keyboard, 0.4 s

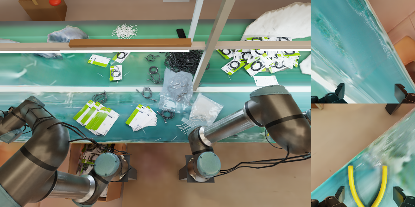R 800 1072 319, 0 100 0, -77 0 64, 84. L -850 847 341, -41 86 29, -58 0 -81, 88. Camera 1089, -1 89 46, 100 1 0

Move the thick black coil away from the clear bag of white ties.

R> a1 r24 w1 x45
